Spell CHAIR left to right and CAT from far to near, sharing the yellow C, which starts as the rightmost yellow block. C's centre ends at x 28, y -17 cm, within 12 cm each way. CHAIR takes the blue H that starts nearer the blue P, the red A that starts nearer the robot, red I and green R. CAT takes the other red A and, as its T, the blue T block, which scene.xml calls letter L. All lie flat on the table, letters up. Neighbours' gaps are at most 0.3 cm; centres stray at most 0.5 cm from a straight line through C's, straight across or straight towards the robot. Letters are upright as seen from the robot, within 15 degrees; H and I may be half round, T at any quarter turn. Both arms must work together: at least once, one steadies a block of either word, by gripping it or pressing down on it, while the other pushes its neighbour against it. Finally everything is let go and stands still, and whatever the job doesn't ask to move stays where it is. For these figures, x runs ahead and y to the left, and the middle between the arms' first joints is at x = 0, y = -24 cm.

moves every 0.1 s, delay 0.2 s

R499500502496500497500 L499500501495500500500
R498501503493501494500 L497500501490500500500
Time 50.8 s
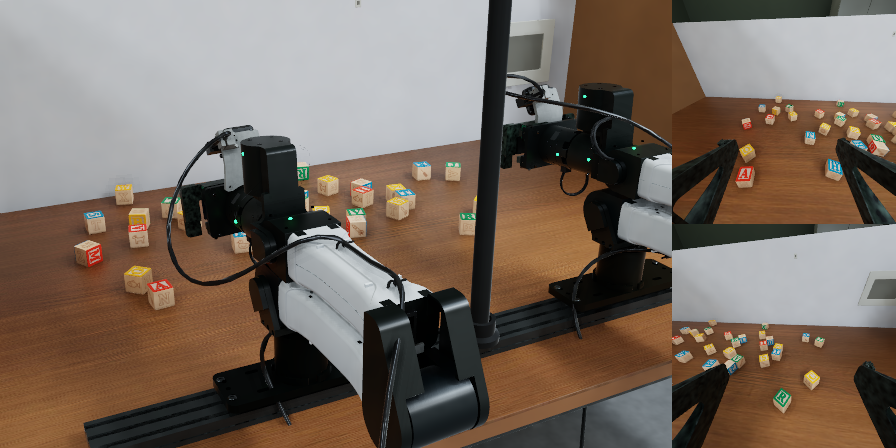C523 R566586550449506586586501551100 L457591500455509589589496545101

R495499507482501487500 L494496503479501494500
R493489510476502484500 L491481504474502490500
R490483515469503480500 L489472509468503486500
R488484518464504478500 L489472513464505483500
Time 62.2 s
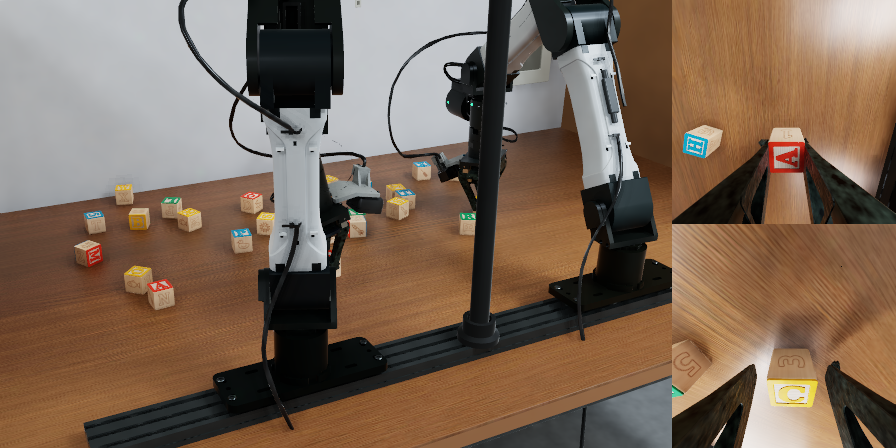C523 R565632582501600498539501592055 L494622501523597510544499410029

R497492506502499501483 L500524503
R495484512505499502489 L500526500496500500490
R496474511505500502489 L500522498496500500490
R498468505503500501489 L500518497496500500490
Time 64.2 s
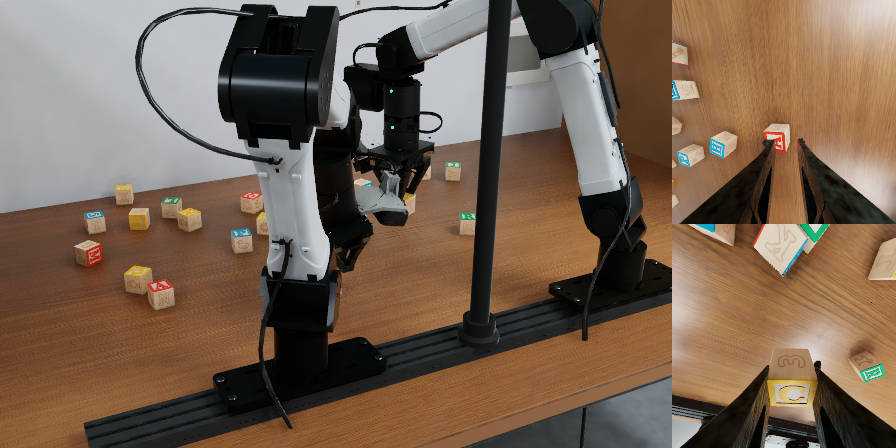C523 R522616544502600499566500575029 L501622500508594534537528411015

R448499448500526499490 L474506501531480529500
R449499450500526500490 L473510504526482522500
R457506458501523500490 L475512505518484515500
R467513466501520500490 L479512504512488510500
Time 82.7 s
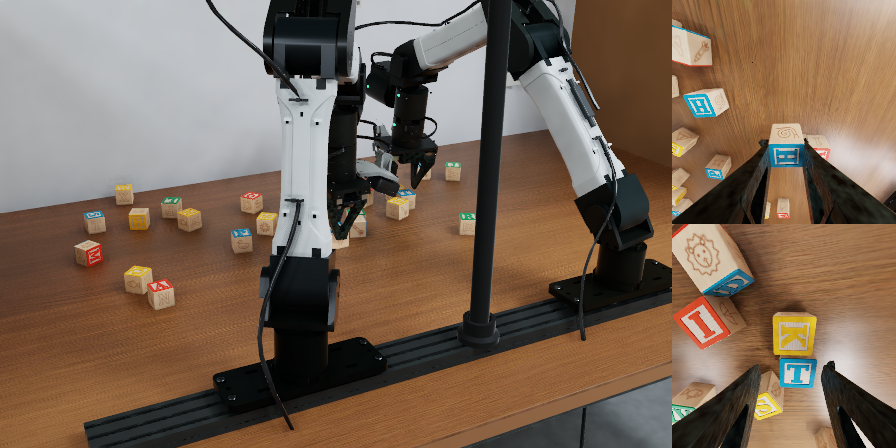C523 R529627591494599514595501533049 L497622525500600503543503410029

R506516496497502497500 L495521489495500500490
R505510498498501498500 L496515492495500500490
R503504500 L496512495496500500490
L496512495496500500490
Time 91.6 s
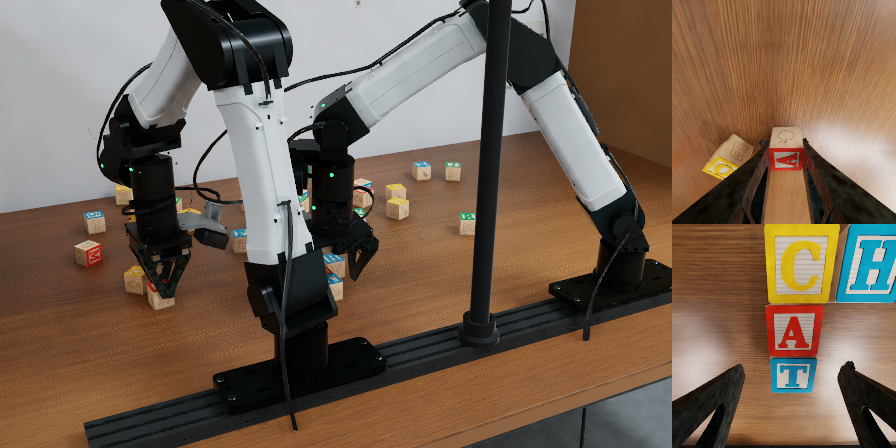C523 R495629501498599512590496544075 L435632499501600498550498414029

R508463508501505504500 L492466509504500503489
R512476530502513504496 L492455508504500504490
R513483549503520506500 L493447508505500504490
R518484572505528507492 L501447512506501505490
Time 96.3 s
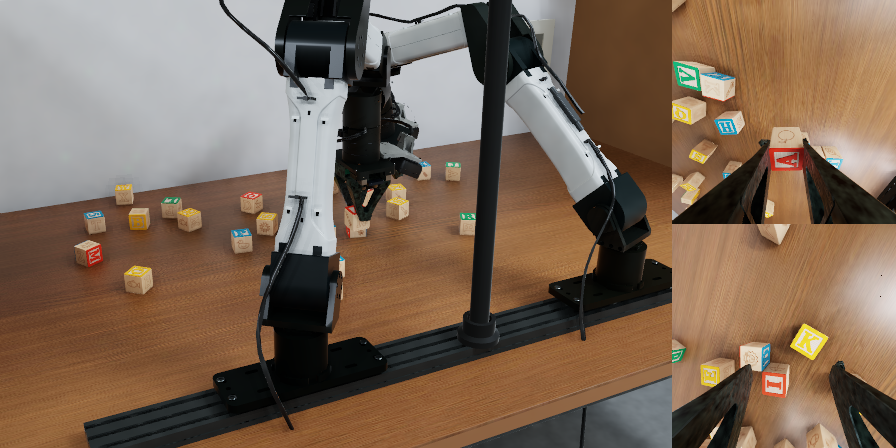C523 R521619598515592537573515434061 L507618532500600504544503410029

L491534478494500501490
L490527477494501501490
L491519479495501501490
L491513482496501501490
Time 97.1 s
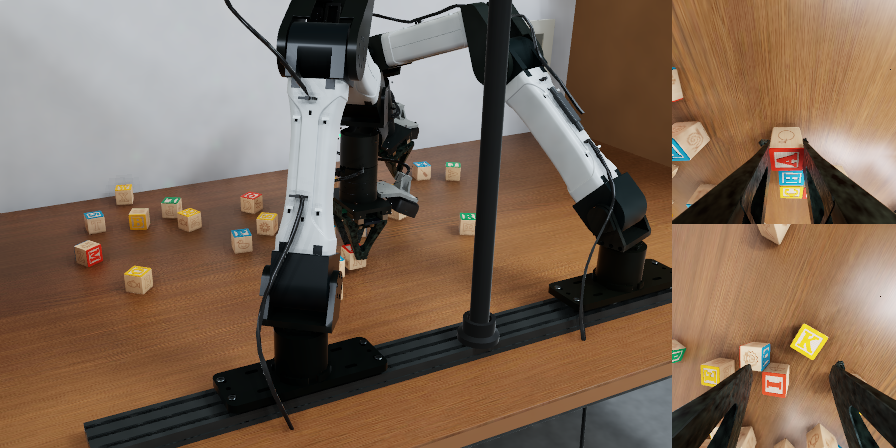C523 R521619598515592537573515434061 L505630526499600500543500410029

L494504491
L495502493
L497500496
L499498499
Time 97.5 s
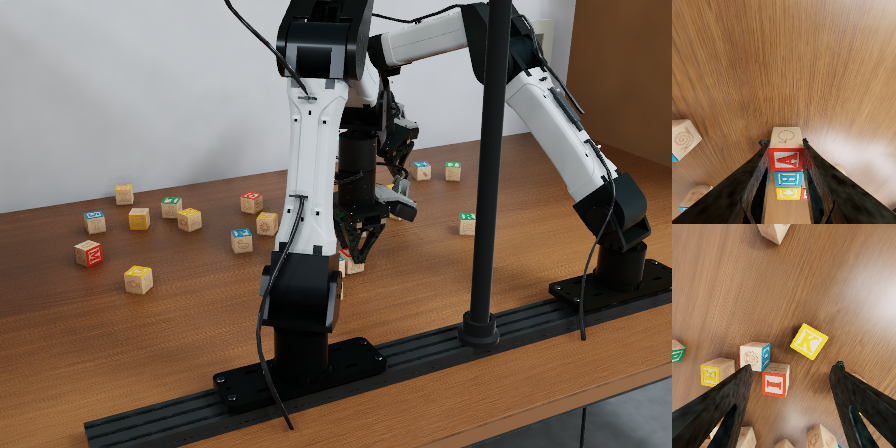C523 R521619598515592537573515434061 L504632525499600498544499410029

L499498499
L500498500
L500498500
hold
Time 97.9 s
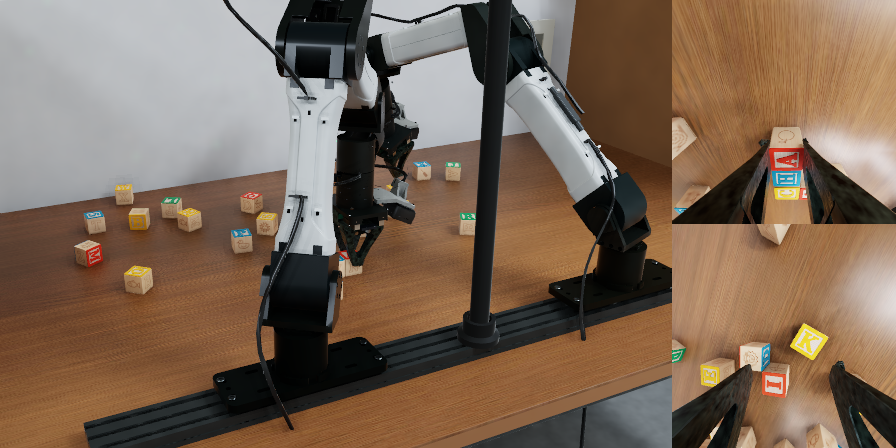C523 R521619598515592537573515434061 L504632524499600498543499410029

hold
hold
hold
R497495500 L500501500499500499514
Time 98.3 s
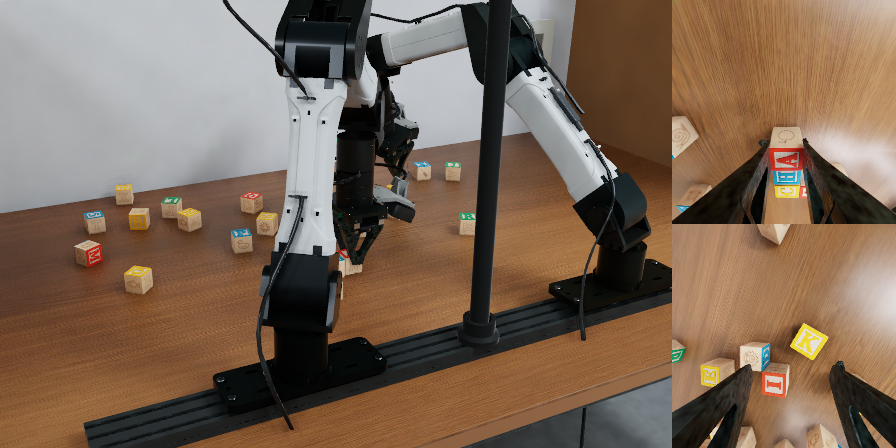C523 R521619598515592537573515434061 L504631524499600498543499410029

R494490499500498500500 L500502500
R484481499501497501500 L501501500499501499540
R475473499502495502500 L502501500499501499533
R470482497503494502500 L504489506501500499516
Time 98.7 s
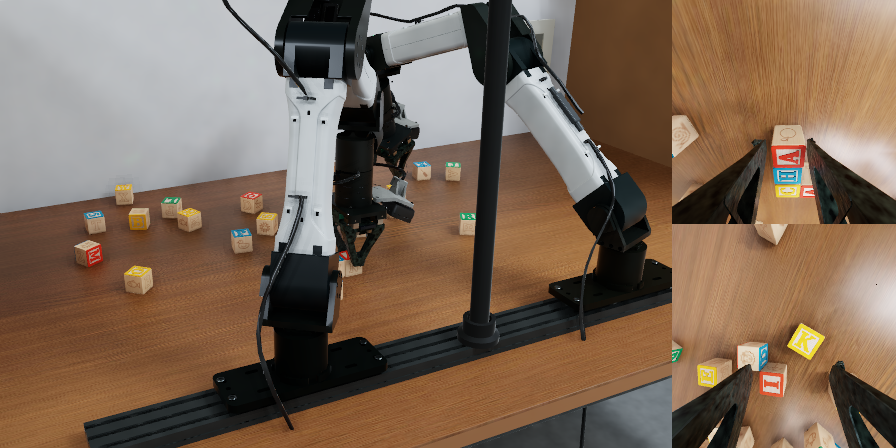C523 R522619598516592536573513433061 L503631524499600498543499410050

R470495496502493502500 L507478511502500499500
R480509496501495501500 L510464514503500499500
R488516498500497500500 L512453517505500498500
R494512499 L503457505505498495500
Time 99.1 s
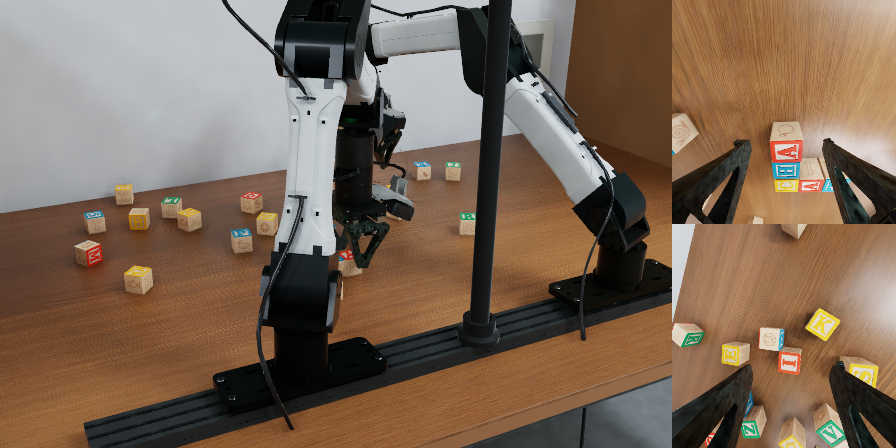C523 R514615597513592538576515437061 L503629524498600497543498410074

R496511498 L496465494505496493500
R496507498 L479469480507492484500
R496504498 L463472468510488477500
R496503498 L450473460516486469500
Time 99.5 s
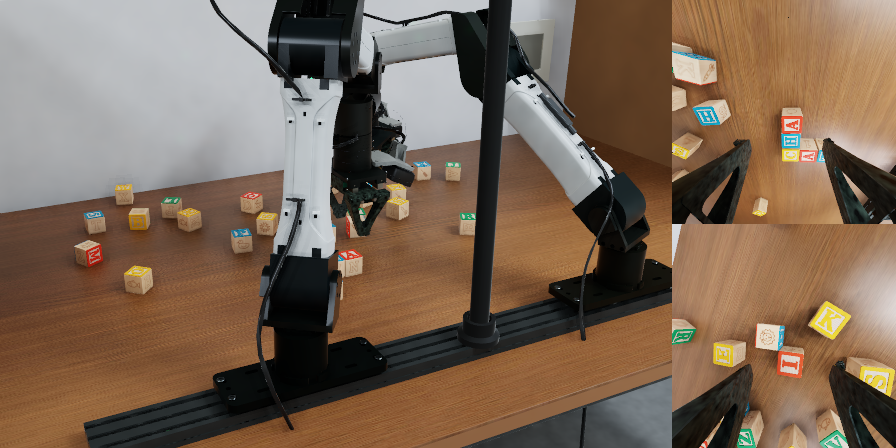C523 R514618597513592538577515438061 L502616525502600503545501411074

R496502499 L448471461522486464500
R496502498 L452478462526489464500
R495502499 L458484467529492465500
R496502498 L474490476527498471500
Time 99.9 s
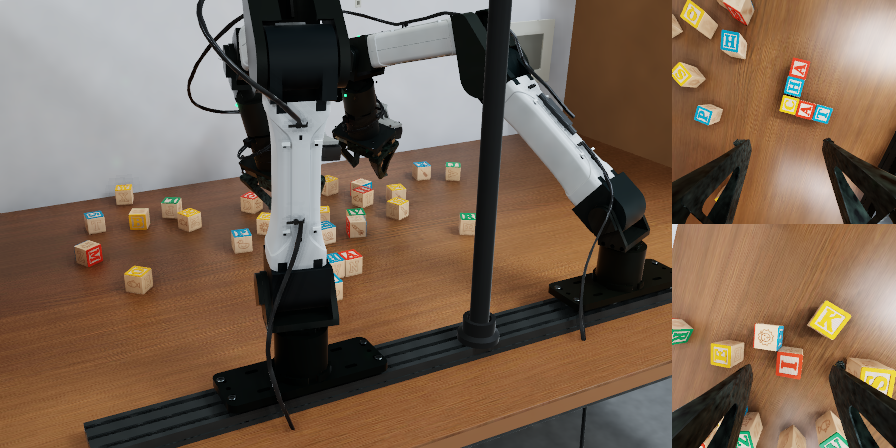C523 R514619597513592537577515438061 L478607511524594524568501427074

R497501499 L484491486526502478500
R498500499 L499492499520505485500
L506496504513506490500
L510497506508505492500
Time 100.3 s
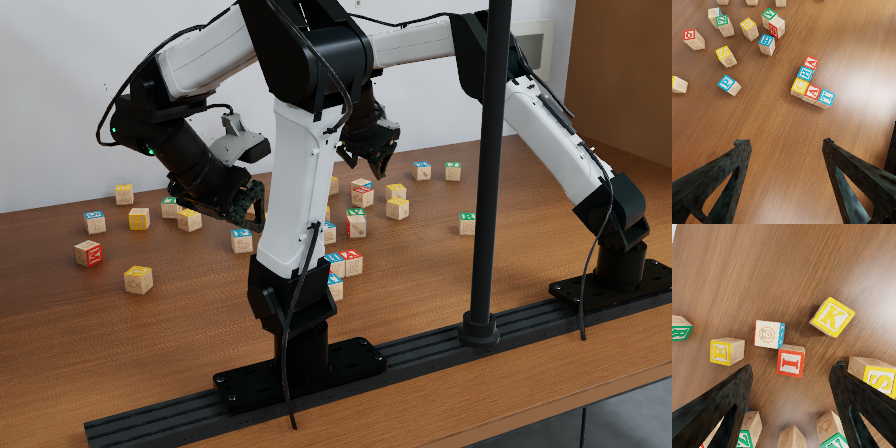C523 R513619596512592538578515439061 L464605501541578548577499436074

L509499504504503492500
L508501503501501492500
L507502502500501493500
L505501502500500495500
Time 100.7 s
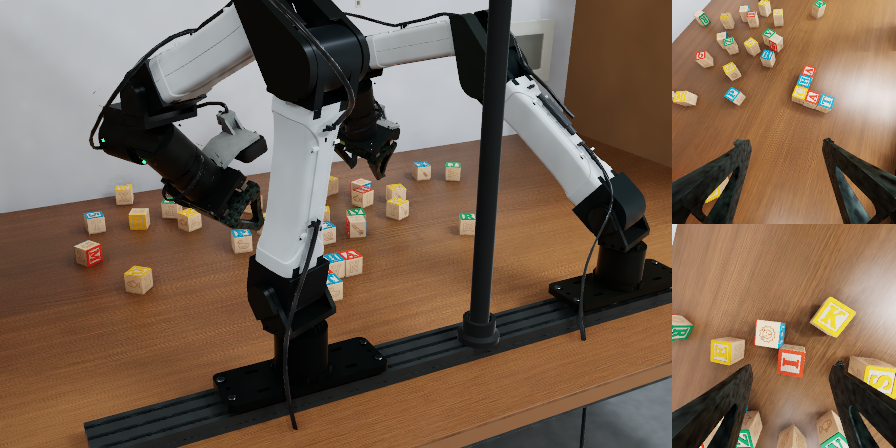C523 R513619596512592538578515439061 L465604502545573552574503432074

L504500501500500496500
L502500501
hold
hold
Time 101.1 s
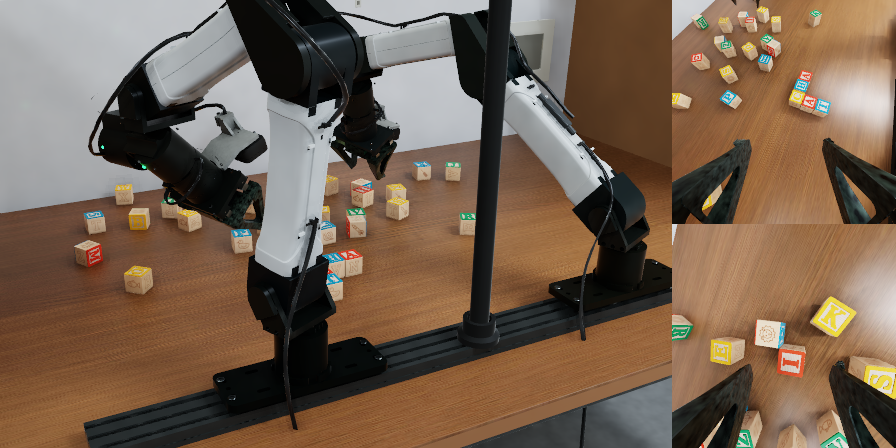C523 R513619596512592538578515439061 L466604502549570552574499432074

hold
hold
R499503500
R499507499
R498514498
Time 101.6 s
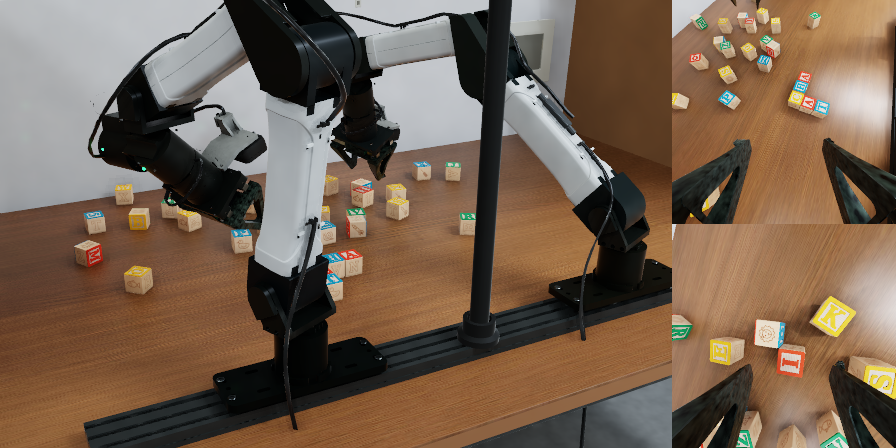C523 R513620596512592538578515439061 L466604502549570552574498432074

R498521497500501500500
R498524498
R499527498499502499500
R500523500
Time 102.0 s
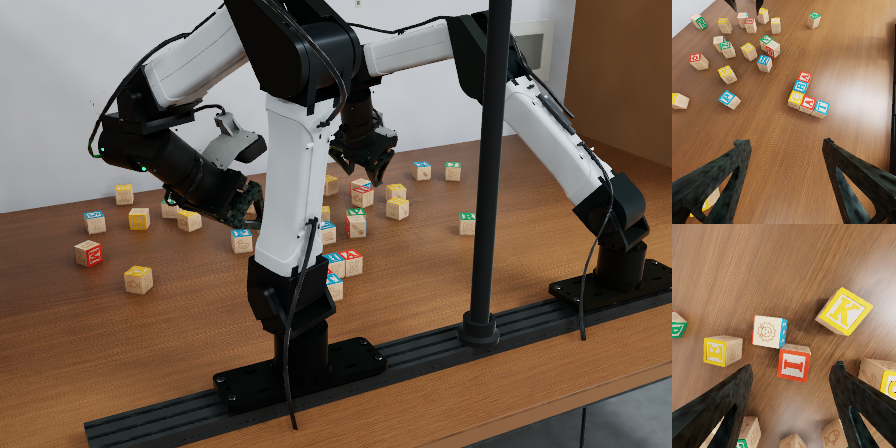C523 R511624596511592539578516440061 L466604502549570552574498432074

R500518501
R500509501
R500504501
hold
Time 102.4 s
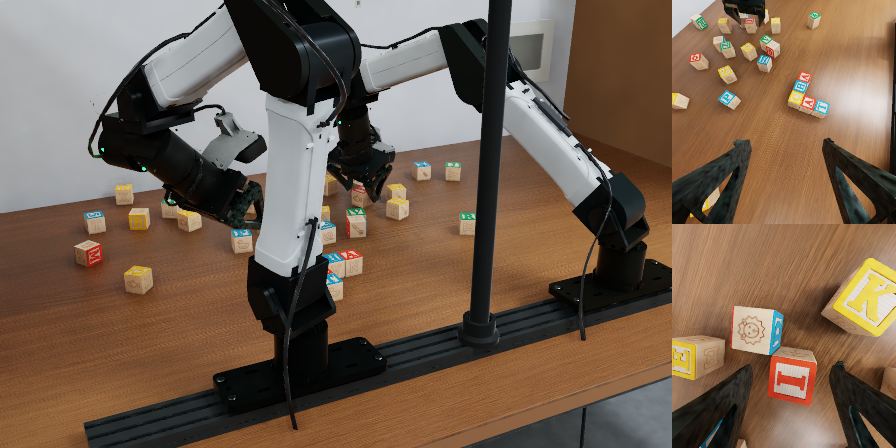C523 R511631596512592538578515439061 L466604502549570552574498432074

hold
hold
hold
hold
hold
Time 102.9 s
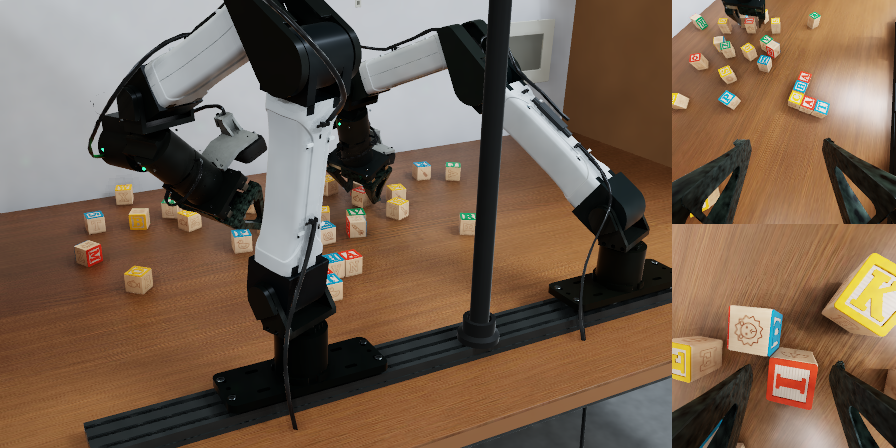C523 R511631596512592538578515439061 L466604502549570552574498432074

R500498501
R500498502
R500498502
R500498502501501500460
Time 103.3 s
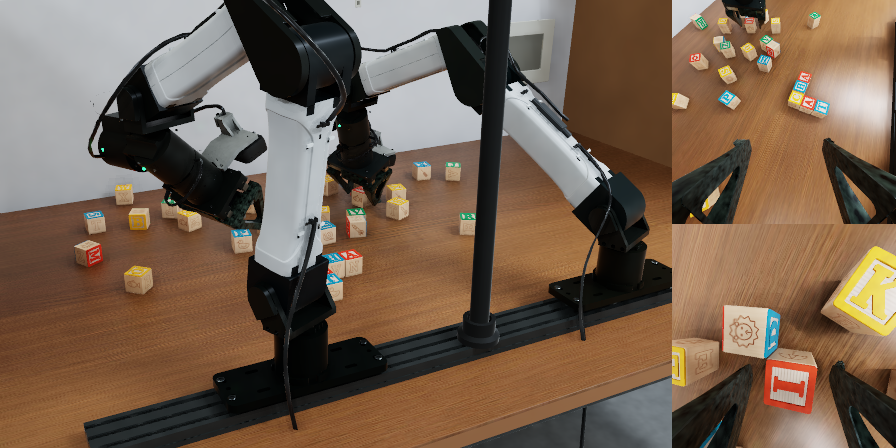C523 R511632596513592537577515438061 L466604502549570552574498432074

R500498502501501500460
R500498502501501500478
R500499501501501500489
R499487502501501501489
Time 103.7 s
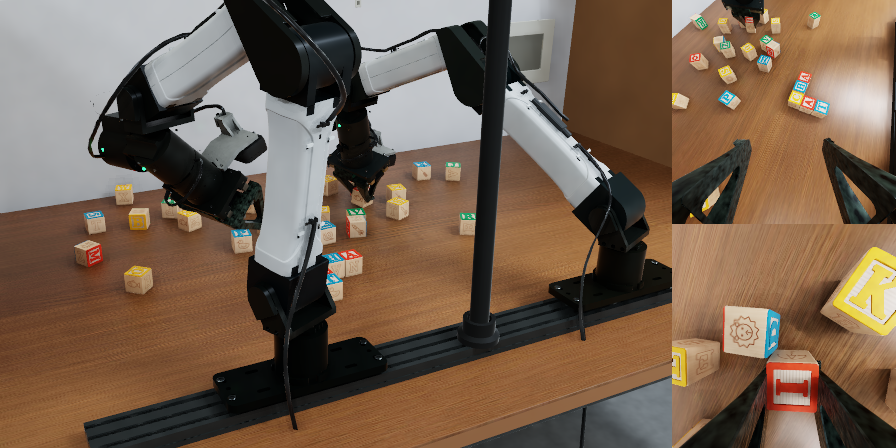C523 R511632596513592537577515437030 L466604502549570552574498432074

R499476502502500501489
R499463502
R500454501
R500456497502496501490
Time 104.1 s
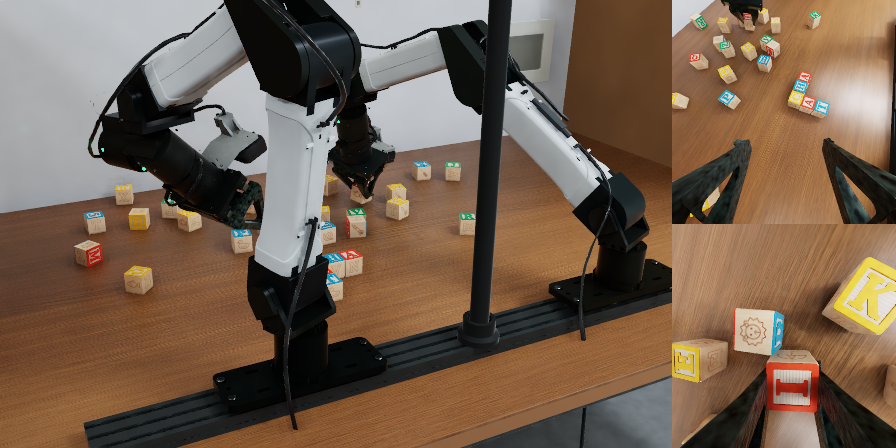C523 R511630596513592537576515437030 L466604502549570552574498432074

R501463494501492501490
R502472482500480500490
R503476472499468499490
R500477462499454499490
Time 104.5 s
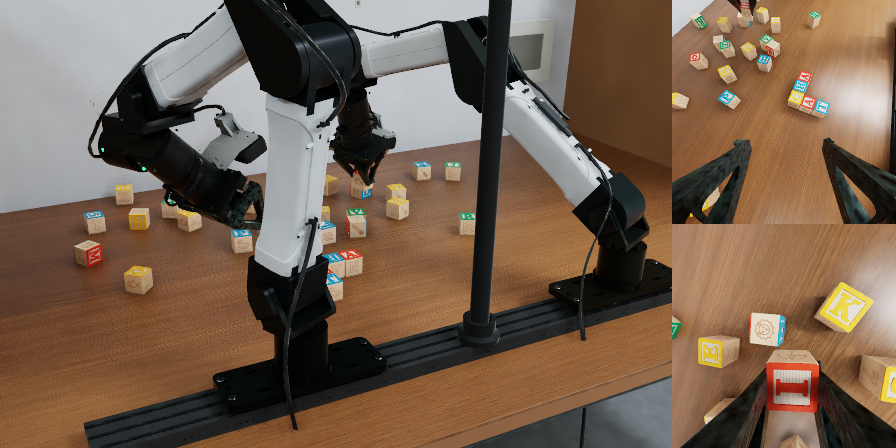C523 R511623595513592537578513439029 L466604502549570552574498432074

R498478455498444498490
R498480450498438497490
R498483448498435496490
R498486446499433496490
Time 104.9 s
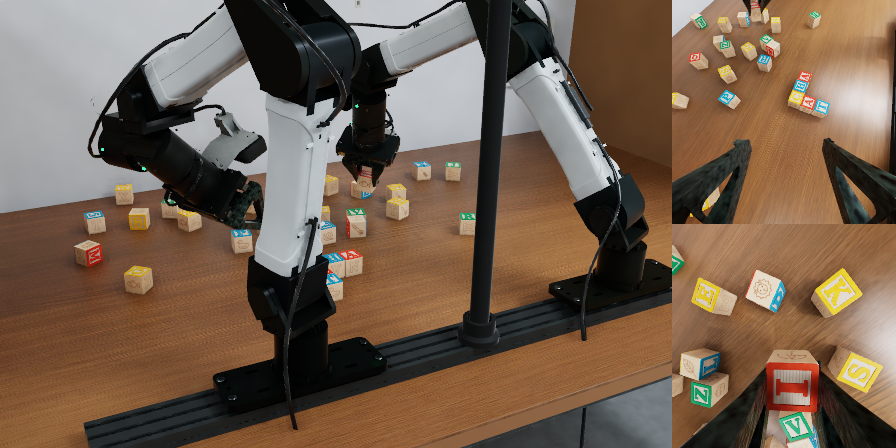C523 R512621584498592539596513475029 L466604502549570552574498432074

R498487445500432496490
R498488444501431497490
R497487444502431499490
R497487444503431501490
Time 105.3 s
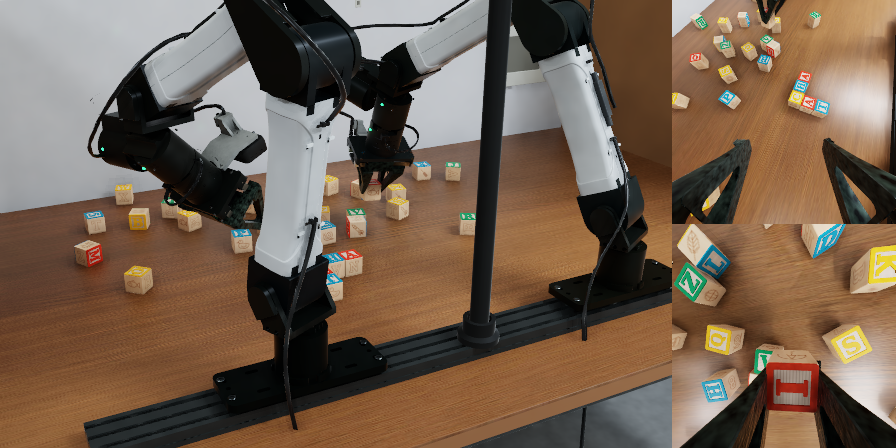C523 R513620569482594529593507535029 L466604502549570552574498432074

R497488443503431502490
R497488442503431503490
R499488441503431503490
R501490441502432504490
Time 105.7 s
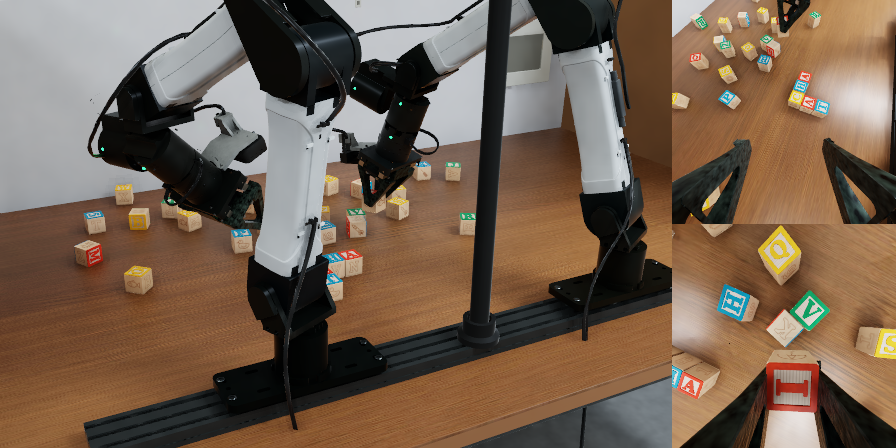C523 R513619554471595514554504584030 L466604502549570552574498432074

R501490442502434505490
R501498451502443507490
R502505457501451507490
R503512469500466506490
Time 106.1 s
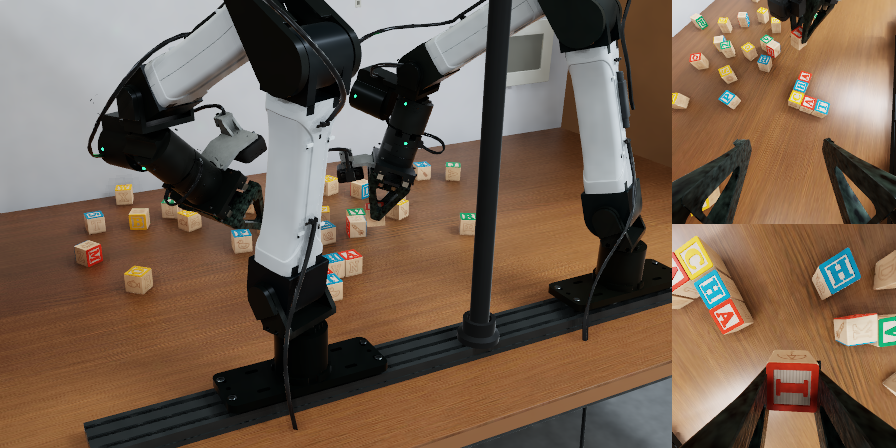C523 R514619538470595495494503600030 L466604502549570552574498432074

R501517479499478506490
R501516485498487505490
R504515486496491502490
R504509487495494501490
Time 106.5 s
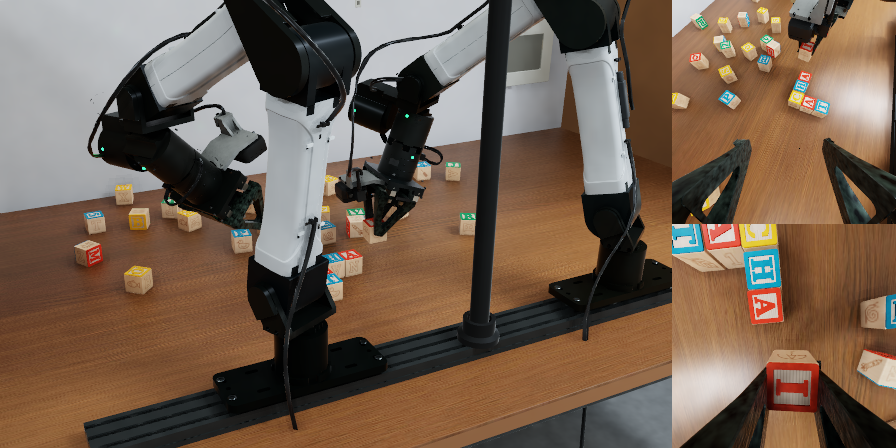C523 R513623532469594489463499593030 L466604502549570552574498432074

R503504488496495502490
R502502488496496502490
R503501488496496502490
R503501488496496502490
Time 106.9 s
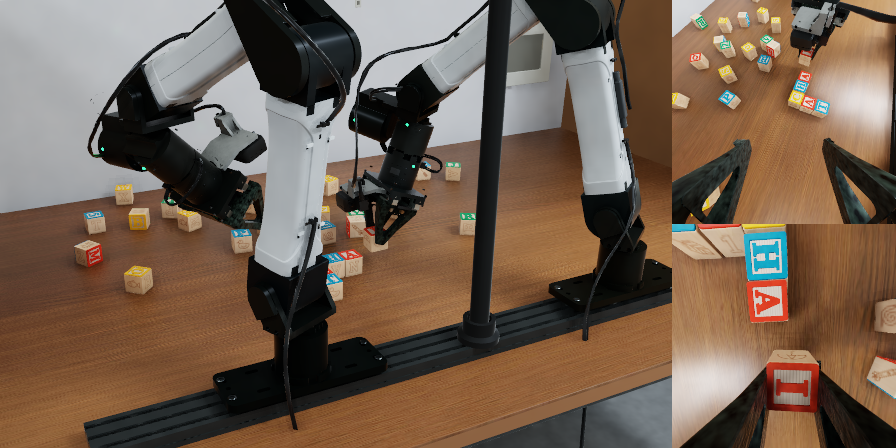C523 R514626531470594488460499592030 L466604502549570552574498432074

R503501489496496502490
R501499491496497502490
R499497495498498502490
R499497497
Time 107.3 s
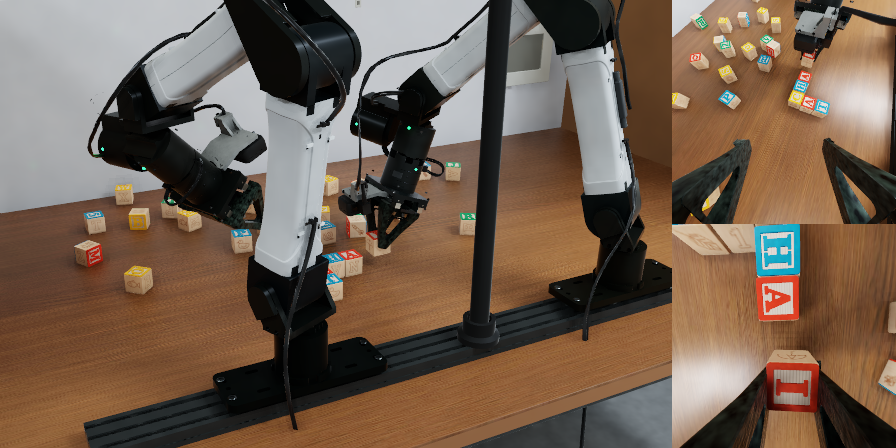C523 R515627530470594485459501591030 L466604502549570552574498432074

R500497498
R500497500
R500497501
R499497501
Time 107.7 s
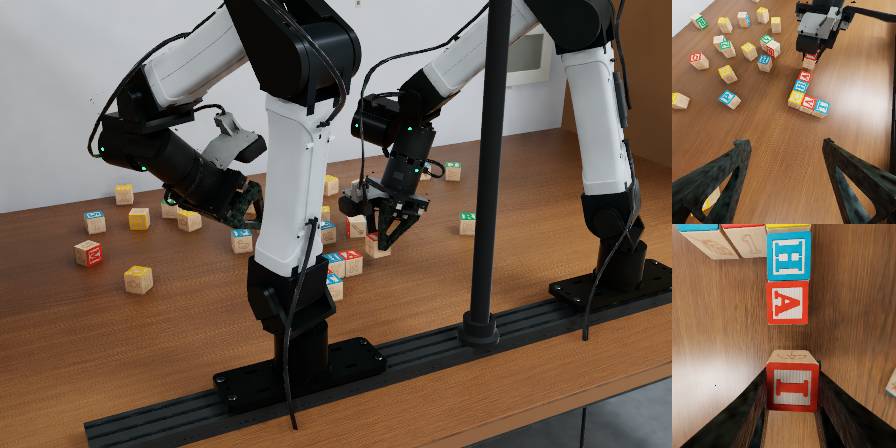C523 R515627528469594482457503590030 L466604502549570552574498432074

R499497501
R499497501
R500498501
hold
hold
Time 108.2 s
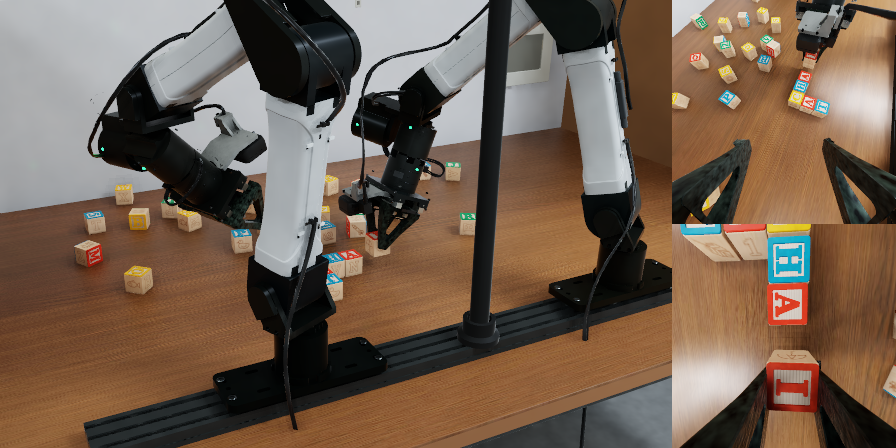C523 R514627528469593483457502590030 L466604502549570552574498432074

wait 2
R499502500
R497503499
R495507497
R493510495
R493514494
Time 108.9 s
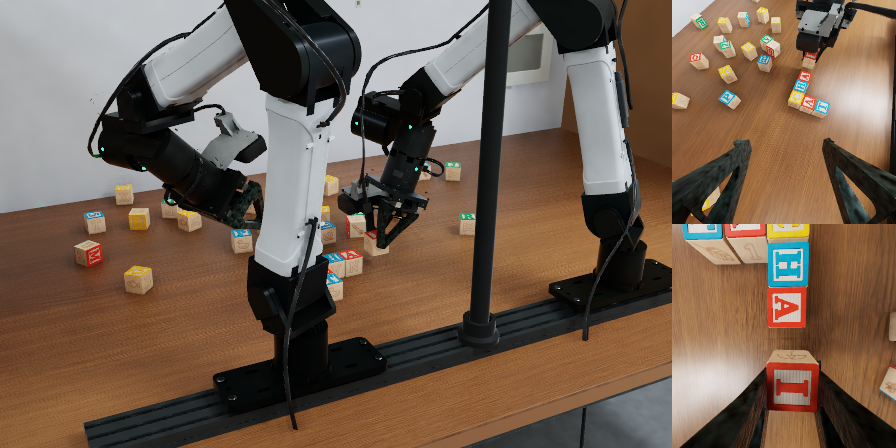C523 R514626528468593483457501590030 L466604502549570552574498432074

R495519494499502497490
R497520495498502496490
R500521496498503495490
R502517498498503495490
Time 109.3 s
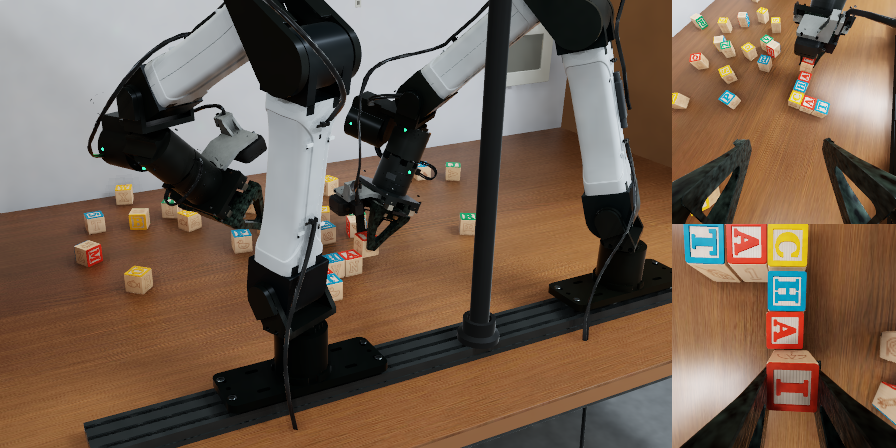C523 R510627526465592484455498589030 L466604502549570552574498432074

R503515499498503495490
R504513499498502495490
R504513500499502495490
R504513500499502496490
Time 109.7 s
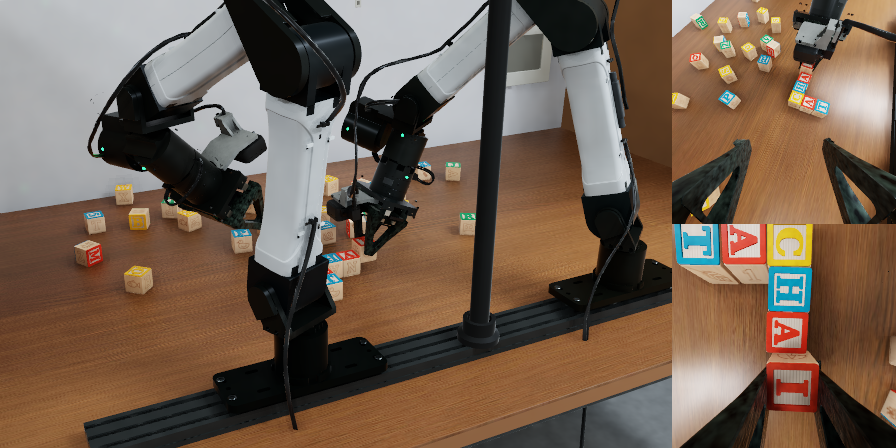C523 R509628526465592484456499590030 L466604502549570552574498432074

R504513500499502496490
R503510500499501496490
R502506500
hold
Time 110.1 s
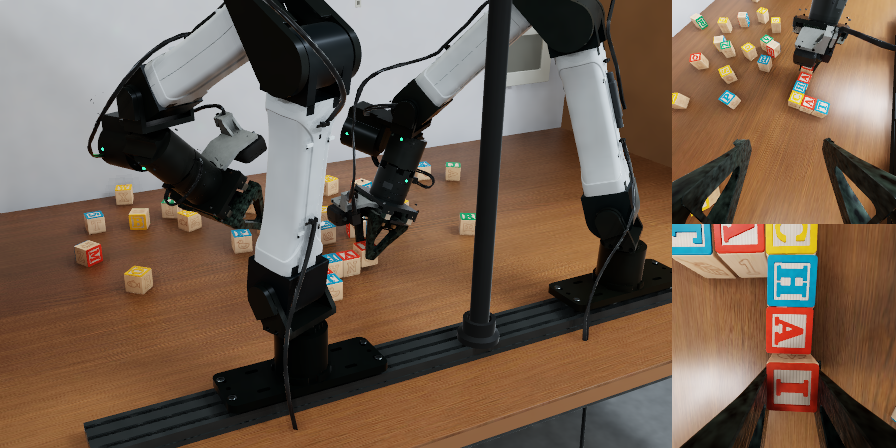C523 R510630526467593484457501590030 L466604502549570552574498432074

hold
hold
hold
R499499500500500500514
hold
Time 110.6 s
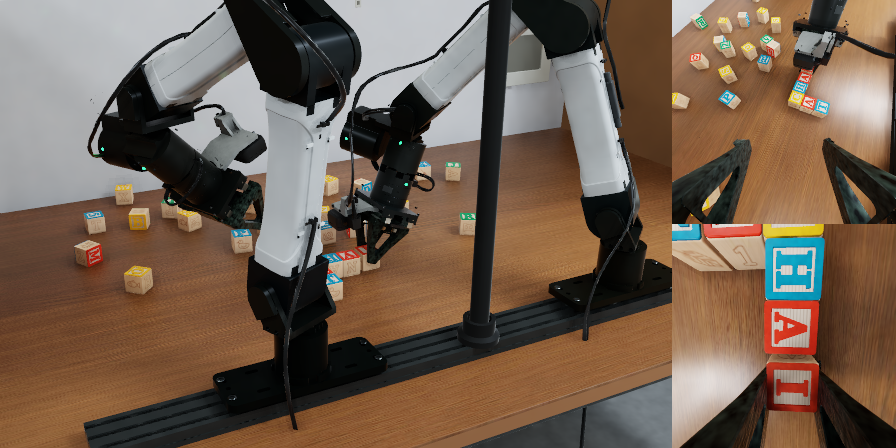C523 R510632526469593484457502590030 L466604502549570552574498432074

R498499500500500501540
R498499501500500501533
R495483504501500503517
R491467508502500505500
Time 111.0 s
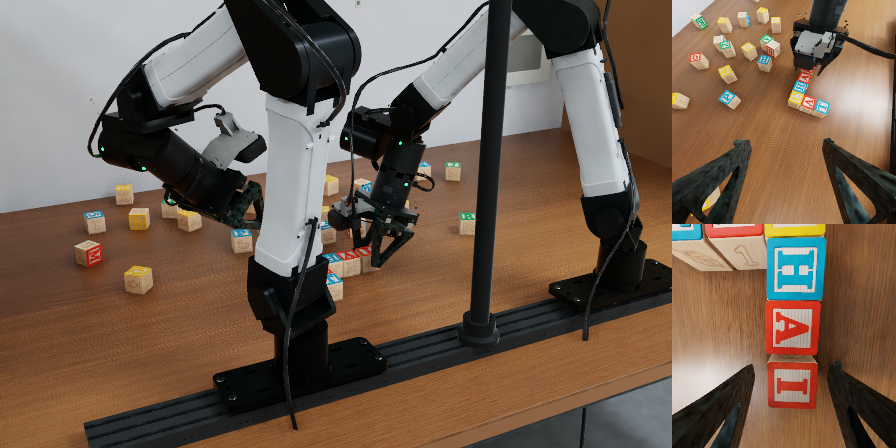C523 R510632525469594483457502590066 L466604502549570552574498432074

R492454509503500506500
R494443511504500508500
R508452511503502505500
R519465512502504502500
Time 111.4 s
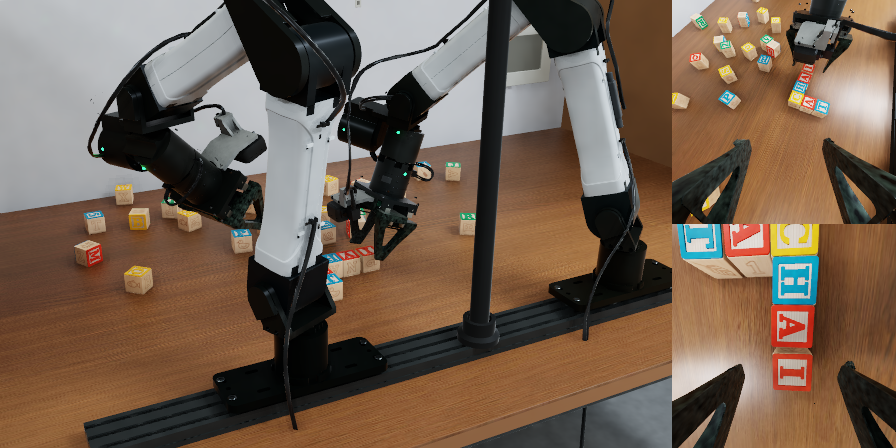C523 R510626525471594482457503590075 L466604502549570552574498432074

R535478524501509499493
R544484536502514499493
R557486547504519498488
R567488551504521497491
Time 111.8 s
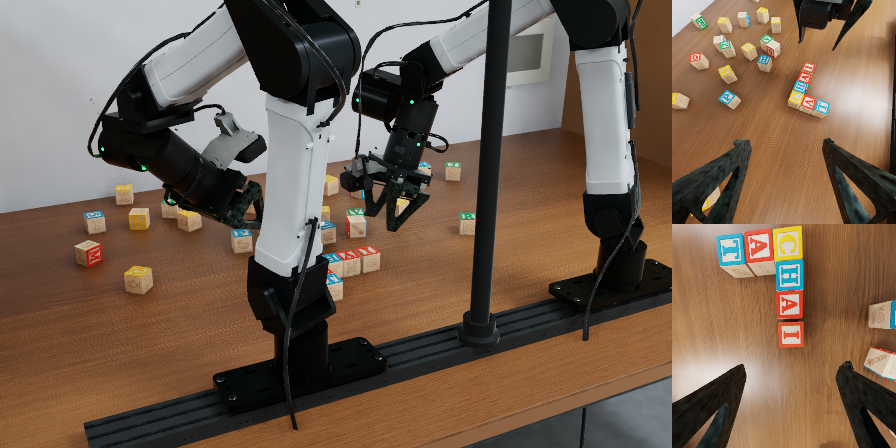C523 R517616530470594484464504593070 L466604502549570552574498432074

R570489554504521496489
R570491554504521496493
R561499545504517496500
R553504538504514497500
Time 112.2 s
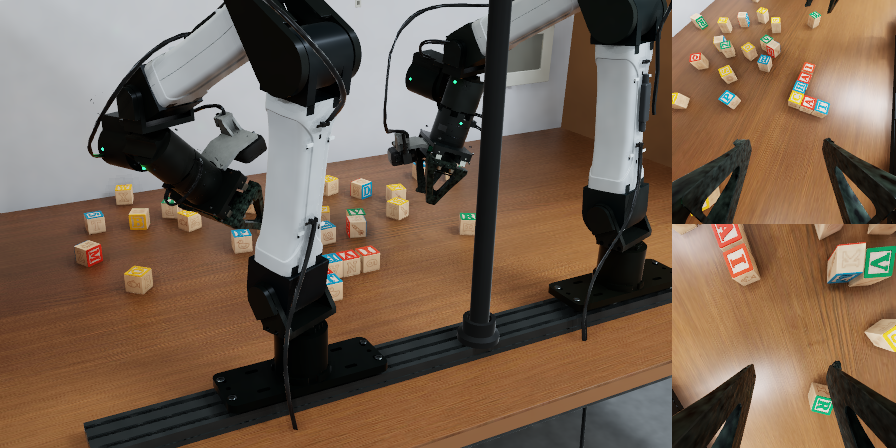C523 R538613547472596493491504600055 L466604502549570552574498432074

R536510523503508498500
R524517511502504498500
R513518503
R508518499
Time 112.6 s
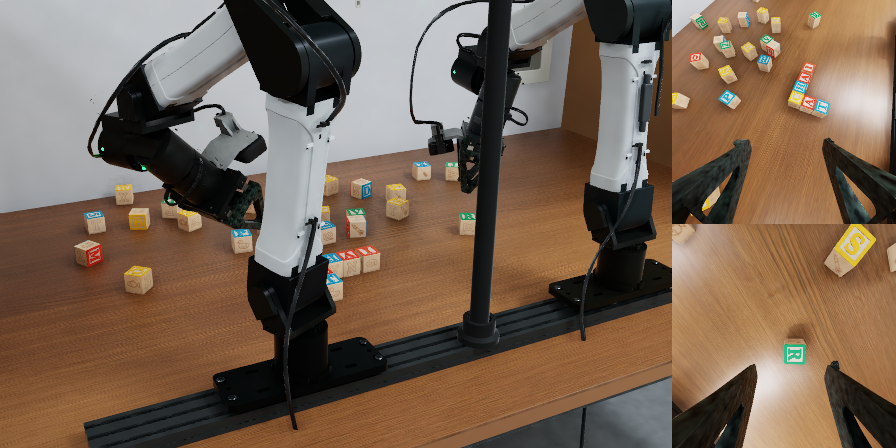C523 R554614559474597501510502599054 L466604502549570552574498432074

R507512498
R506508499
R506505499
R506505500
